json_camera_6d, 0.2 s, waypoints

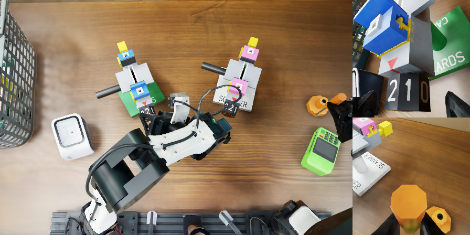R 409 -32 765, -32 -60 73, 92 -37 10, 20. L -67 -5 842, -67 -44 59, 69 -8 72, 66. Camera 906, -1 -30 -95
{"right": {"position": [0.409, -0.032, 0.765], "rotation": [-0.208, -0.711, -0.672, 0.924, -0.368, 0.103], "gripper": 0.020}, "left": {"position": [-0.067, -0.005, 0.842], "rotation": [0.272, -0.893, -0.359, 0.690, -0.079, 0.719], "gripper": 0.066}}

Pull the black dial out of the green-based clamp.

{"right": {"position": [0.426, -0.049, 0.774], "rotation": [-0.198, -0.727, -0.657, 0.931, -0.350, 0.106], "gripper": 0.004}, "left": {"position": [-0.079, -0.007, 0.850], "rotation": [0.321, -0.887, -0.333, 0.661, -0.042, 0.749], "gripper": 0.066}}
